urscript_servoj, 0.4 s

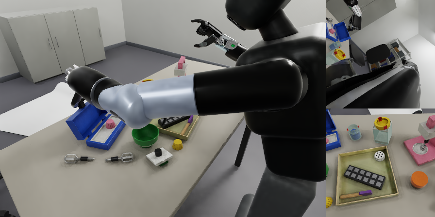R joints -35 -52 -6 -104 1 -12 -3, 405 -252 284, 49 86 11, 37 -32 87, 98, tips 3 -18 144, -8 95 134, -10 40 76, -28 43 76, -45 48 72. L joints -88 44 -40 -35 -85 -48 -1, 555 290 124, 41 14 -90, 34 -94 0, 19, tips -21 24 138, -11 61 125, 0 49 79, 16 48 69, 34 54 70. Camera -32 591 496, 49 -67 -56, -81 -59 0
servoj([-0.6027, -0.9119, -0.0983, -1.8076, 0.0237, -0.2094, -0.0470]) # right
rq_move(0) # right
set_thumb([0.003, -0.018, 0.144]) # right
set_index([-0.008, 0.095, 0.134]) # right
set_middle([-0.010, 0.040, 0.076]) # right
set_ring([-0.028, 0.043, 0.076]) # right
set_little([-0.045, 0.048, 0.072]) # right
servoj([-1.5315, 0.7639, -0.7011, -0.6098, -1.4918, -0.8387, -0.0234]) # left
rq_move(203) # left
set_thumb([-0.021, 0.024, 0.138]) # left
set_index([-0.011, 0.061, 0.125]) # left
set_middle([0.000, 0.049, 0.079]) # left
set_ring([0.016, 0.048, 0.069]) # left
set_little([0.034, 0.054, 0.070]) # left

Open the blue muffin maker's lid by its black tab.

servoj([-1.5288, 0.7623, -0.7014, -0.6113, -1.4893, -0.8366, -0.0194]) # left
rq_move(144) # left
set_thumb([-0.021, 0.015, 0.141]) # left
set_index([-0.011, 0.065, 0.127]) # left
